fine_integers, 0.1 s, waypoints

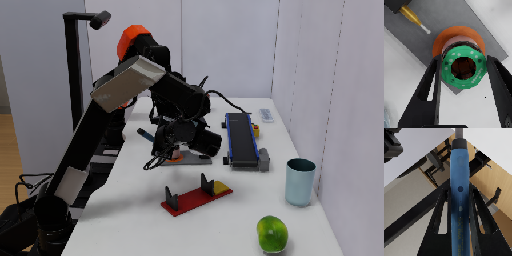R 223 -146 121, -43 75 -51, -17 -62 -77, 15. L 262 -22 71, 23 -18 -96, -59 -81 1, 40. Camera 354 -1099 573, -3 92 -40, 100 4 0
22307,-14574,12109,-21612,-463,5878,1456,26227,-2229,7093,28651,-9313,4238,3960

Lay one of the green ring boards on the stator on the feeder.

22366,-14588,12149,-21632,-445,5861,0,26174,-2203,6611,28640,-9321,4259,6964
